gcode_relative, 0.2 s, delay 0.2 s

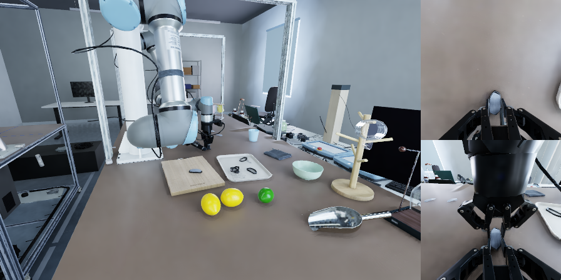R 382 -66 15, 81 13 -58, 16 -99 0, 29. L 410 -62 23, 0 0 -100, 19 -98 0, 33. Camera 49 -1247 464, 29 91 -31, 95 -31 0

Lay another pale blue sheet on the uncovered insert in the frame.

T1 G91 G1 X0.0 Y0.0 Z0.0 A0.0 B0.0 C0.0 S0.3
T2 G91 G1 X0.2 Y-0.1 Z-0.9 A0.0 B0.0 C0.0 S0.0
